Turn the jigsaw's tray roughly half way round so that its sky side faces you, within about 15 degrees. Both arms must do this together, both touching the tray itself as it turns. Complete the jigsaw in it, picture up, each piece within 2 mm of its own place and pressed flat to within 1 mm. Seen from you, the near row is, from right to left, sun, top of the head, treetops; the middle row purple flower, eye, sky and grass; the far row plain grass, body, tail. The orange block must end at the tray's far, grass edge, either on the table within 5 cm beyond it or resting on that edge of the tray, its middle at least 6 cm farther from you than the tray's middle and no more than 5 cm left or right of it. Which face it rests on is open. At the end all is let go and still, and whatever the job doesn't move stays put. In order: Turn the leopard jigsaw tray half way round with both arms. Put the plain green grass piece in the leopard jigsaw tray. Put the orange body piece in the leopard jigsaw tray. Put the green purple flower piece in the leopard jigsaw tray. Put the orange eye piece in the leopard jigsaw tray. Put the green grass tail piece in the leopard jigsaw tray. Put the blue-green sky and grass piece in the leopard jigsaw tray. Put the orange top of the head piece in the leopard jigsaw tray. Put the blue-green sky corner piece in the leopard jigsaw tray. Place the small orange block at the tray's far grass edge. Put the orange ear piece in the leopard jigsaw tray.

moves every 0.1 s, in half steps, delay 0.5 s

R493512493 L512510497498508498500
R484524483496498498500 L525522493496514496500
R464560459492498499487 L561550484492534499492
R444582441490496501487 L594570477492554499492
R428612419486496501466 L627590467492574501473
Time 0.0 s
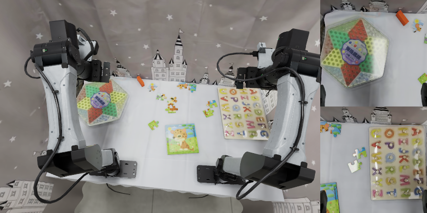C561 R577633345504590544600498494098 L439631351502588548600501495098

R421622413486496499472 L641598466492584501477
R419634411486498499460 L650606469494590503466
R421636413486502499473 L650608473494592505477
R428630421486506499482 L650608473497592506472
R433622426488508499495 L651610477497590506483
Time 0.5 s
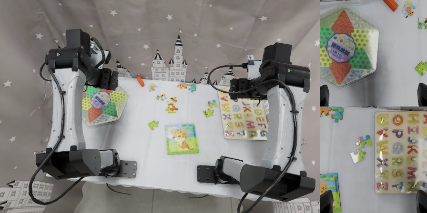C561 R569647335502593537600499499073 L451645347511592537596499473080

R442606437490512499500 L645612480497586508491
R448596445492514499500 L637608481499582508500
R462578462496518498500 L621592484501572506500
R471570471498518500500 L605580488503564506500
R485556485502518500500 L581568490502552504500
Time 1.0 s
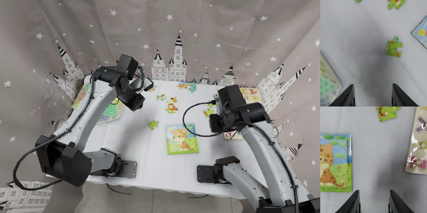C561 R550675315499597523599498511028 L479669336522596516563498422030

R491550495502514500500 L565560492504544504500
R498538502502512500500 L544548498504530502500
R502530504502508500500 L528544499504520500500
R504518502 L512536501502510500500
R506512499 L502532498500508502500
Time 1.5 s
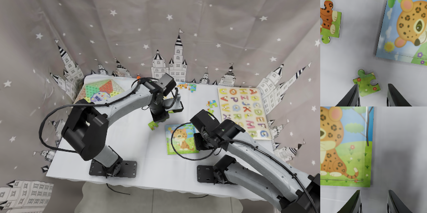C561 R541692305499598518599499511028 L501690330519598501521497402029

R506508497 L502522496498506502500
R508506497 L499516494
R510506495 L497512492
R511508493499502494500 L495510490
R512506495 L495510490496504504500
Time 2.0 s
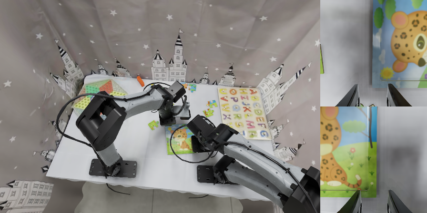C561 R540697306498598519600500507028 L506698331520598501509499400029

R508504495 L495510488496504504500
R506500497 L495508490496502504500
R504500498 L495506492
R504500498 L497502494
L498500496
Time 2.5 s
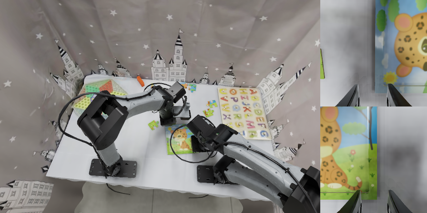C561 R540698306499598519600500506028 L507698331520598502508500400029

hold
hold
hold
hold
hold
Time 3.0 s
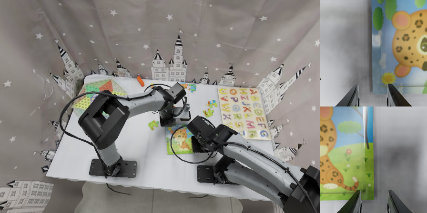C561 R541698306500598519600499506028 L507699331519598501507499400029

hold
R496510498 L500506498
R492520497 L500514498
R489528495 L500522496500502498500
R486532499 L500528496
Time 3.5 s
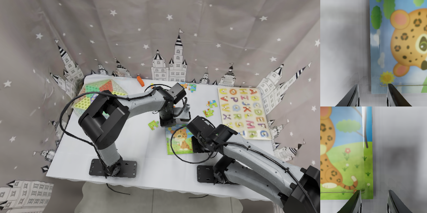C561 R541698305501598519600498506028 L506700330519598500507499400029

R486526505 L504524500
R487520509505502506500 L508518503
R489514511505502506500 L511512507
R491510509504502504500 L511508507
R493508509 L509508505
R495508507 L506508503
R494506505 L506506501
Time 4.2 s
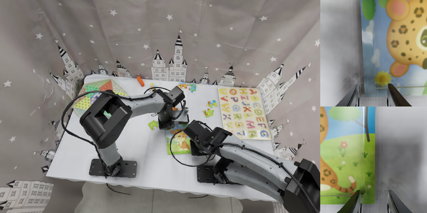C561 R540704303502599517600497507028 L505704328517599498507497400029

R494504505 L504504502
R494502505 L504504502
R496502504 L504504500
R496502504 L504504500
R496502504 L504502500
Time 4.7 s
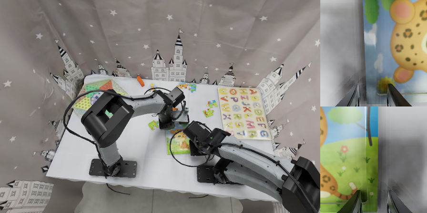C561 R540705304501598518600497507028 L505705329518598499507498400029

R496502502 L504502500
R498502502 L504502500
R498502502500500502478 L504502500500500498478
R500502500500500502478 L504502500500500498478
R502502498498500500490 L500502504502500500490
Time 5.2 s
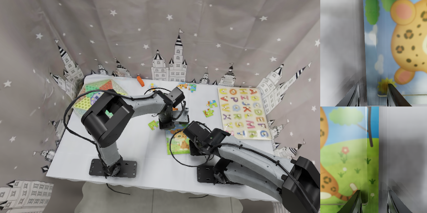C561 R539705304501598519600498506028 L506705329518598500507498400029

R502502496
R502502496
R500502496
R500502496498500500504
R500502496
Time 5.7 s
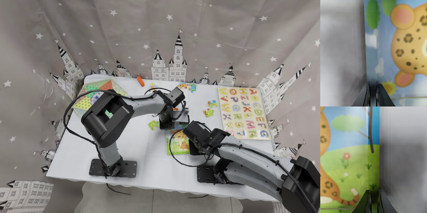C561 R539705305500598520600498506010 L506705329519598499506498400009

R500502496
R500502496
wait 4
R500494496498496500500 L494494499500496502500
R497486494498492500500 L489486493500492502500
R491478493498480500500 L471480475500480502500
R483474490498466498500 L454474456500466502500
R473476489498448498500 L429476431500446502500
R465478493500434498500 L418478418502432502500
R462482502502424498500 L417480408502420502500
R459482512504416498500 L420484405502412502500
R459482528506410499500 L431488410498406502500
